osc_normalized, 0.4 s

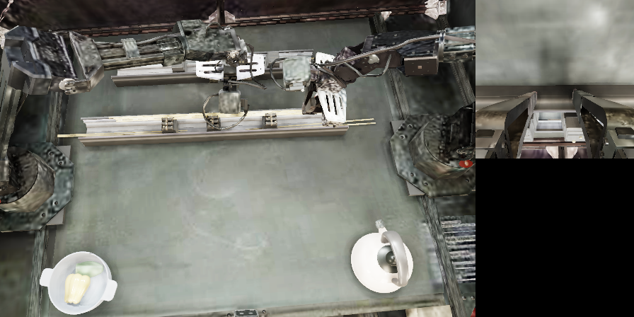R 88 -162 121, 1 39 -92, -100 3 1, 0. L 239 -9 35, 27 -1 -96, 3 100 0, 44. Camera -283 11 831, 36 -2 -93, -8 -100 0

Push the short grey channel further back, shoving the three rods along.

[0.000, 0.000, 0.000, 0.000, 0.000, 0.000, 1.00, -0.001, 0.004, 0.290, 0.000, 0.000, 0.000, -0.59]
